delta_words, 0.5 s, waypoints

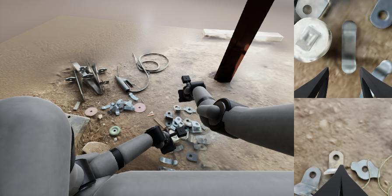R 223 625 614, -7 82 57, 99 0 13, 0. L 121 704 341, 40 91 13, 31 0 -95, 45. Base. Camera 745, 1 72 70, 100 -1 0

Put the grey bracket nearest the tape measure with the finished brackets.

R left 1 tipaway 0 L right 5 down 3 near 1 cw 1 open 1 B500500500
